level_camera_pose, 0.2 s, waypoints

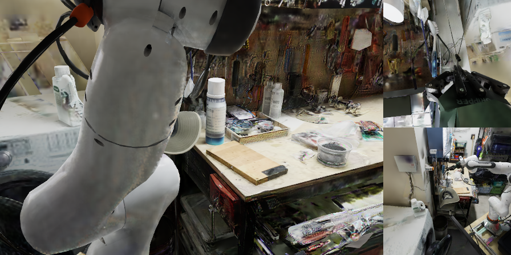R -81 31 1040, -35 43 83, -94 -16 -31, 9. Camera 504, 0 37 93, 100 0 0
R480508510465543583406484469009

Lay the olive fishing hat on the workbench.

R483505497475542587403486479000
